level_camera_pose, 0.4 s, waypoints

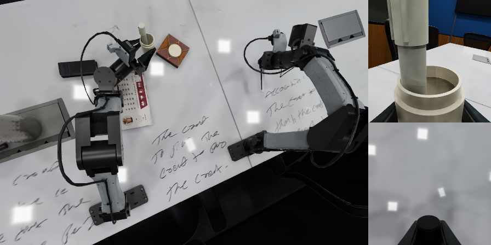R 492 695 307, -3 95 30, 99 0 12, 19. L 22 643 300, 71 -13 70, 67 -18 -72, 49. Camera 775, 22 97 7, 97 -22 0
R623674327497595530599500512019 L505661325571487570567482428049

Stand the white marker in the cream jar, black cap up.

R592652324467574559591509540000 L505661325571487570567482428007
